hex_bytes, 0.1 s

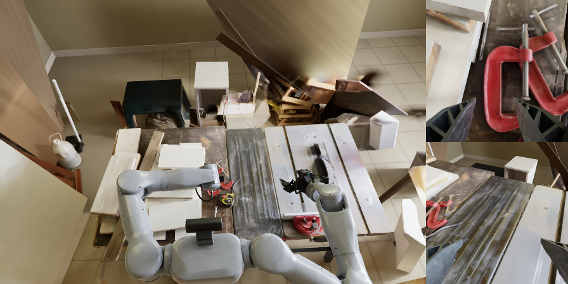R 319 1080 560, -39 58 72, 88 0 48, 82. L -47 1212 582, -6 94 33, 98 -1 20, 40. Camera 1271, -2 82 57, 100 2 0

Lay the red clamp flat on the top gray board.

8008008008008008000177F67FE8367FB7FB80A857
